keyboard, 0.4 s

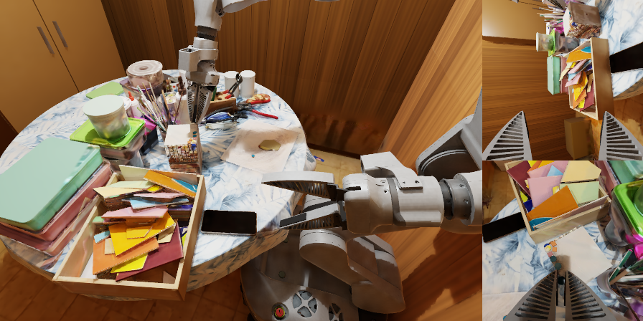R -146 479 674, -19 90 -38, -89 1 46, 11. L 65 378 271, -92 33 20, 32 94 -9, 119. Camera 668, 0 70 71, 100 0 0

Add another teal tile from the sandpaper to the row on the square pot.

R> x6
